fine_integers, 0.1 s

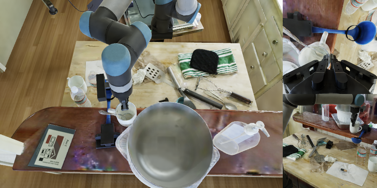R 684 -191 251, 0 0 -100, -98 -17 -1, 6. Camera 989 -115 935, -45 -1 -89, -2 100 0
68351,-19060,25122,-24030,20167,-40,629

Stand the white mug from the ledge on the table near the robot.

68172,-18946,26134,-24090,20100,7,0
